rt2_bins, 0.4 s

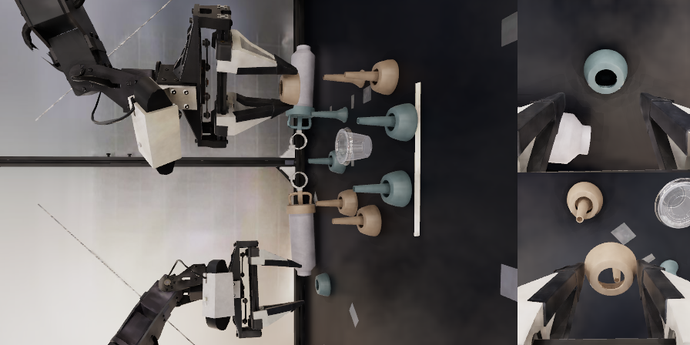R 88 -83 113, -1 0 -100, 63 77 0, 37. L 269 206 54, 1 -1 -100, -26 97 -1, 53. Camera -311 7 198, 99 2 -14, -14 0 -99

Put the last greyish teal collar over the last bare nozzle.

0 143 118 117 128 128 120 143 128 128 128 128 128 128 19
